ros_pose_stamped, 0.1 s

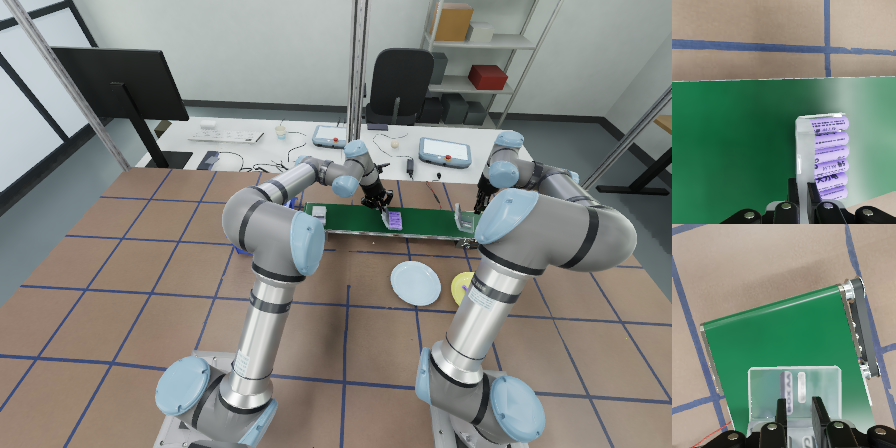R 674 -499 161, -1 -7 -100, -97 26 -1, 21. L 671 -128 133, -1 -43 -90, -2 -90 43, 9. Camera -115 29 936, 66 3 -75, 6 -100 2
right_pose: {position: {x: 0.6738, y: -0.4987, z: 0.1612}, orientation: {x: 0.609, y: -0.792, z: 0.023, w: 0.025}}
right_gripper: {position: 0.0207}
left_pose: {position: {x: 0.6712, y: -0.1279, z: 0.1335}, orientation: {x: 0.976, y: -0.011, z: -0.002, w: 0.218}}
left_gripper: {position: 0.0093}

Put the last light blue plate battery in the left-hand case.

right_pose: {position: {x: 0.6719, y: -0.5137, z: 0.1592}, orientation: {x: 0.607, y: -0.794, z: 0.025, w: 0.034}}
right_gripper: {position: 0.0209}
left_pose: {position: {x: 0.6712, y: -0.1279, z: 0.1336}, orientation: {x: 0.976, y: -0.011, z: -0.002, w: 0.218}}
left_gripper: {position: 0.0000}
